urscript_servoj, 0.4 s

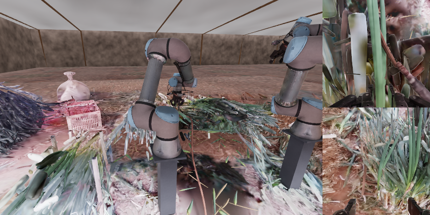R joints 46 -127 110 -95 -70 -42, 375 -501 563, 49 0 -87, -4 100 -2, 88. L joints 57 -55 93 -128 -90 -32, 619 208 150, 1 0 -100, 0 100 0, 29. Camera -711 627 628, 93 -19 -32, -20 -98 0
servoj([0.7968, -2.2174, 1.9267, -1.6528, -1.2235, -0.7357]) # right
rq_move(0) # right
servoj([0.9963, -0.9635, 1.6275, -2.2287, -1.5712, -0.5599]) # left
rq_move(171) # left

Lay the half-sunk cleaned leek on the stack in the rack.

servoj([1.0032, -0.9359, 1.6356, -2.2647, -1.5710, -0.5531]) # left
rq_move(193) # left
